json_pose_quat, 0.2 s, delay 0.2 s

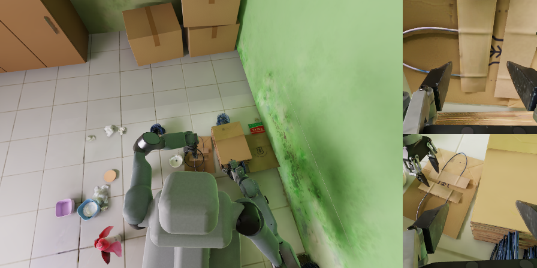R 340 -205 267, 65 31 -69, 46 -89 4, 74. L 448 2 65, -8 -17 -98, 99 9 -10, 60. Camera -11 -21 1550, 40 -1 -92, 3 -100 2
{"right": {"position": [0.340, -0.205, 0.267], "rotation": [0.077, -0.892, -0.225, -0.385], "gripper": 0.074}, "left": {"position": [0.448, 0.002, 0.065], "rotation": [0.030, 0.668, 0.738, -0.092], "gripper": 0.060}}

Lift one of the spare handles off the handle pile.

{"right": {"position": [0.367, -0.204, 0.274], "rotation": [0.089, -0.877, -0.313, -0.354]}, "left": {"position": [0.457, 0.027, 0.110], "rotation": [0.051, 0.661, 0.743, -0.088], "gripper": 0.061}}
